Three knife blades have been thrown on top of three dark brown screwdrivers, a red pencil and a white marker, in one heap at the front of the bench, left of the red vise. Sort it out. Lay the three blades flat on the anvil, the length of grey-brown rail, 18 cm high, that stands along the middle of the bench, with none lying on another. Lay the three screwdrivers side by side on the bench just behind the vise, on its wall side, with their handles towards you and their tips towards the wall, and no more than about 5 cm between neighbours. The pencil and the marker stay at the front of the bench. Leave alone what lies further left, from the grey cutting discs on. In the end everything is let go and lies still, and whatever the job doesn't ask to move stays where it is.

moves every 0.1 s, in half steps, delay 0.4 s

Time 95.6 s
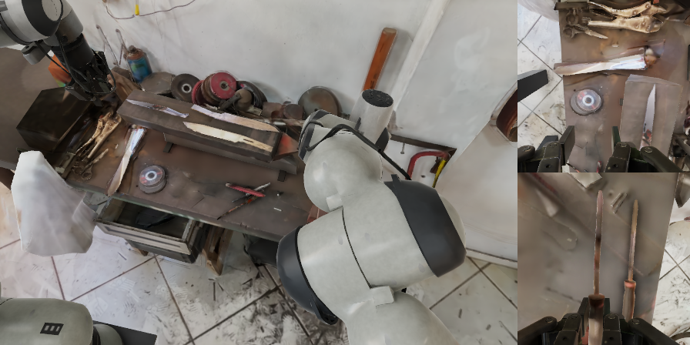C557 R566727386499600500598501479019e534600287 L401665416513599497526500597043e401573302

R502530516
R502530516
R504528516
R505524518
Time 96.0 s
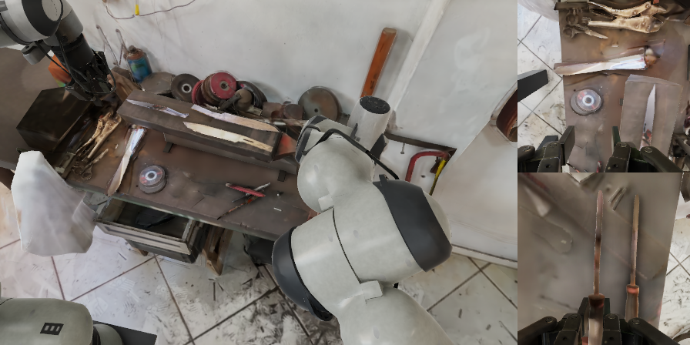C557 R566731386499600500597501477019e533603289 L401665416513599497526500597043e401573302

R506518517
R505514518
R504512516
R502512516
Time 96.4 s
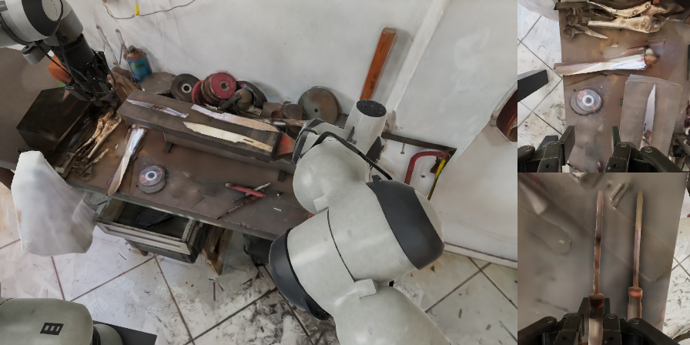C557 R566734386500600500597500477019e532605290 L401665416513599497526500597043e401573302

R504512516
R506510513
R507508509
R507502505
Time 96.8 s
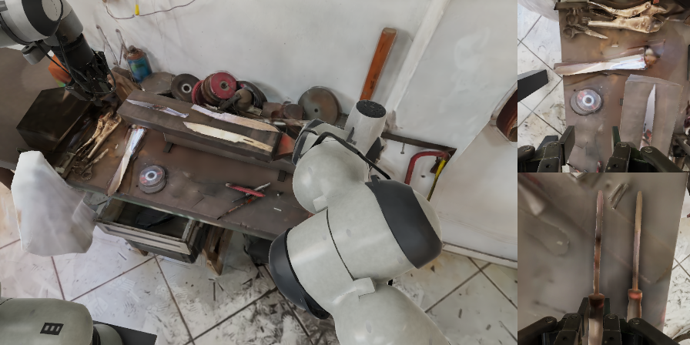C557 R566735386500600500597500476019e531606290 L401665416513599497526500597043e401573302

R504498501
R502496498
R499496496
R497496494
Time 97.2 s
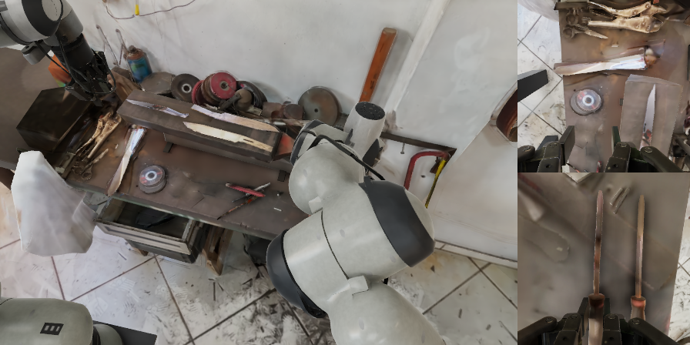C557 R566736388500600502597500476019e531608291 L401665416513599497526500597043e401573302

R495496495
R497498494
R497500492
R499500492
